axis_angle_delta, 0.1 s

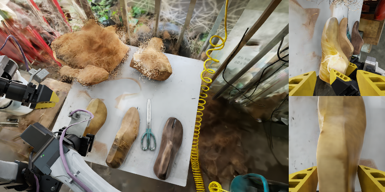R 204 177 94, 43 11 -90, 6 -99 -10, 52. L 272 297 160, 15 -80 -58, 16 -56 81, 56. Camera 158 -73 762, 36 12 -93, 31 -95 0

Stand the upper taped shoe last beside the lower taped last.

right position: 0.7 -1.7 -0.8; rotation: -0.98 0.21 0.00 5.8; gripper: 1.1
left position: 0.1 0.6 -0.2; rotation: 0.95 -0.28 -0.13 3.6; gripper: 5.5
